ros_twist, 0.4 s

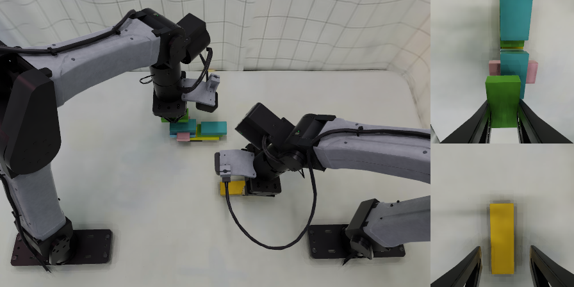R 131 -81 47, -1 35 -94, 100 3 0, 54. L 282 80 96, 0 1 -100, -100 0 0, 30. Camera -89 2 716, 43 -2 -90, -2 -100 1

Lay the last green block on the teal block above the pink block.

right_twist: {linear: {x: -0.004, y: 0.006, z: -0.038}, angular: {x: -0.02, y: -0.01, z: -0.02}}
right_gripper: {position: 0.055}
left_twist: {linear: {x: -0.026, y: -0.023, z: -0.014}, angular: {x: 0.00, y: 0.00, z: 0.00}}
left_gripper: {position: 0.000}
